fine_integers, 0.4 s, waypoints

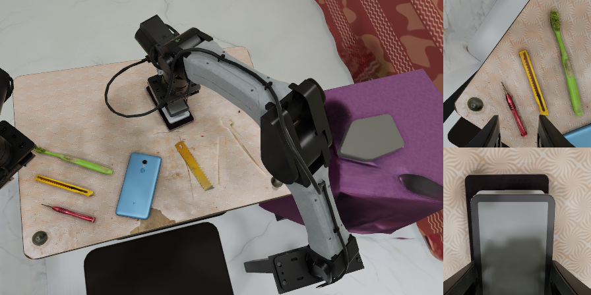R 461 -69 49, 25 5 -97, 25 -97 2, 53. L 299 244 153, 9 10 -99, 65 -76 -1, 29. Camera 62 1 728, 33 -21 -92, -25 -96 14
46055,-6851,4935,-30750,-4003,-3957,5269,29917,24429,15336,-28876,-10655,-1868,2933

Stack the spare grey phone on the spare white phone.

46094,-6737,3294,-30757,-3959,-3905,4320,29886,24504,15383,-28866,-10596,-1890,2990
